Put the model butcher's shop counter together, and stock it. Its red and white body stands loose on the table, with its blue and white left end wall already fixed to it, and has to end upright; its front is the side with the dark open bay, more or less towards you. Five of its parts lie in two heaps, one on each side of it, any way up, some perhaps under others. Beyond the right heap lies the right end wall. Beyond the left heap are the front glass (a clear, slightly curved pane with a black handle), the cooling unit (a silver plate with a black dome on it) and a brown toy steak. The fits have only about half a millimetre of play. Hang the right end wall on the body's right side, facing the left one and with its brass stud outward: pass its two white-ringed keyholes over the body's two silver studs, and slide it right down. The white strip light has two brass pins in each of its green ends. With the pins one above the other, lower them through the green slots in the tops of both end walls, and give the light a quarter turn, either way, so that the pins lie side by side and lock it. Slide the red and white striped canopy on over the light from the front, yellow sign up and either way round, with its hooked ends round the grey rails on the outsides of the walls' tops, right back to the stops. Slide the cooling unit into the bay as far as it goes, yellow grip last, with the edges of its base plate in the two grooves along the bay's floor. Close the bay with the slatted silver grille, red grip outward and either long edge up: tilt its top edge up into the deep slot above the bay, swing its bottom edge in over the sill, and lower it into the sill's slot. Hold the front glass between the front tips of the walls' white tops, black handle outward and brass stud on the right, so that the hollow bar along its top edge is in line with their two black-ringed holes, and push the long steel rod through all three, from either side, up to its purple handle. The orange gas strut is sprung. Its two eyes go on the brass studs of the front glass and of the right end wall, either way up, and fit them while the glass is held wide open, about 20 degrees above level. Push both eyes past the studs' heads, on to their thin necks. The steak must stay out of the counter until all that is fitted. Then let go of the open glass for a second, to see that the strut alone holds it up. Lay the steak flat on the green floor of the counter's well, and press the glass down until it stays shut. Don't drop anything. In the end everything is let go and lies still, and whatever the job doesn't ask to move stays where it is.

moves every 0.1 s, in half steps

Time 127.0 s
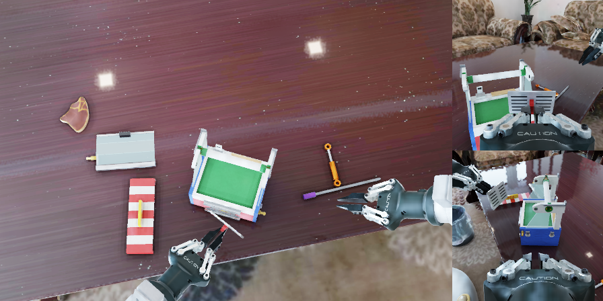C569 R555741317427566519525500597012e655650236 L501745306558536573579497439007e387666226

L492558519485478511494e517540523
L500544510488486506494
L496542516488486506494
L487562520483480510494
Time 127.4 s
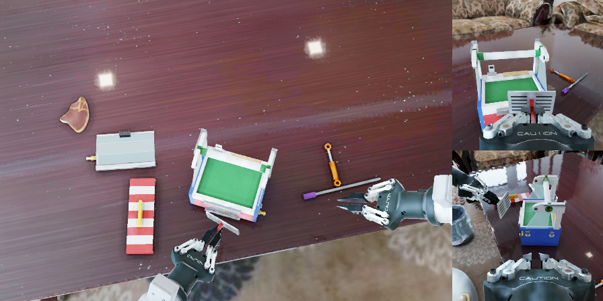C569 R555741317427566519525500597012e655650236 L499756309546547576587496450007e391673231

L497546512488486507494
L497540514490486508494
L492548517488484509494
L499546514488486507494e524536520
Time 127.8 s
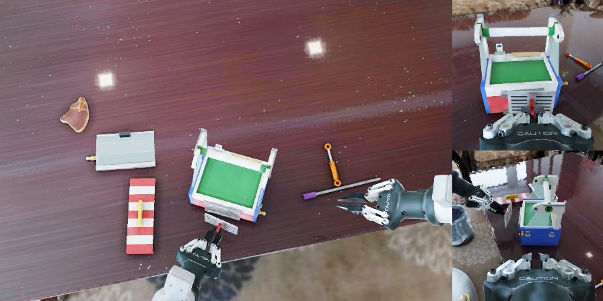C569 R555741317427566519525500597012e655650236 L498765311534556575592498460007e396678237

L495526511493492504494e513524505
L498520510495492503494
L495522511495492503494
L501524506493492503494
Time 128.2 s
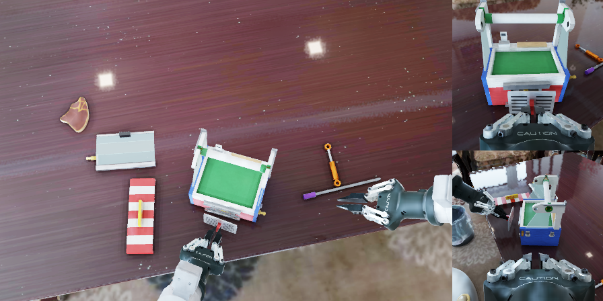C569 R555741317427566519525500597012e655650236 L498770312528560574594499465007e398682239

L494520509495492505494
L500514508495496503494
L498514508496496501494
L498514508498494501494
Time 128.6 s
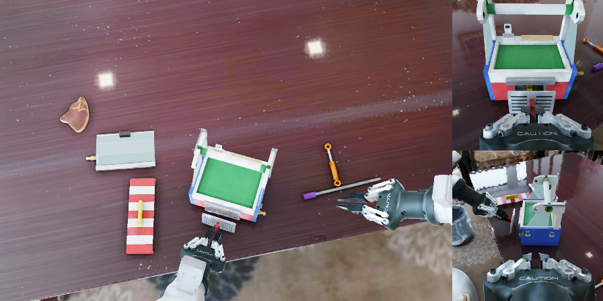C569 R555741317427566519525500597012e655650236 L497773313524563573595499469007e400684241

L499516506497494503494
L499512504
L499504506
L499502504
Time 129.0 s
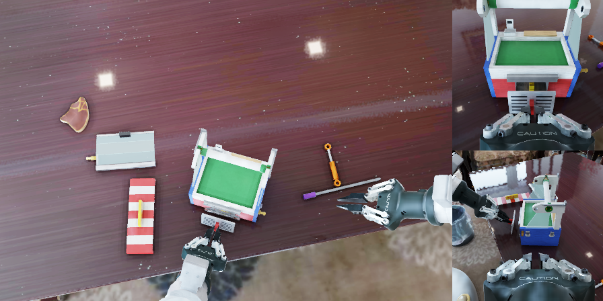C569 R555741317427566519525500597012e655650236 L497775314522564573596500471007e402685242

hold
hold
L506504512
L508506518
L508506518
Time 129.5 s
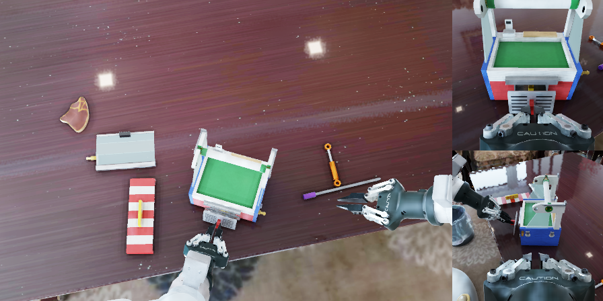C569 R555741317427566519525500597012e655650236 L498776316522564573596500471007e403686243

L505506515
L504504509
L502502511
L503500513
